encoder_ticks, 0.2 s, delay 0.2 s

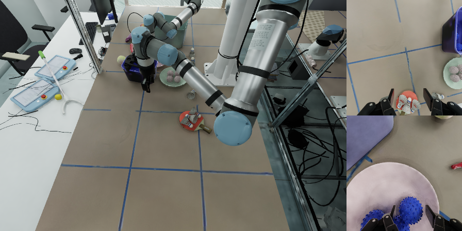R joints 42 -49 74 -79 118 20, 573 -184 37, 0 0 -100, 60 -80 0, 71. L joints -67 -106 -117 -72 -136 -21, 501 444 297, -2 -7 -100, -22 -97 7, 69. Camera 369 1119 988, 0 -58 -82, -100 -2 1
2527,1495,2886,1152,3388,2280,71,1284,847,720,1232,501,1809,69

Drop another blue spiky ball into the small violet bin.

2528,1496,2890,1146,3389,2280,12,1284,847,720,1232,501,1809,70
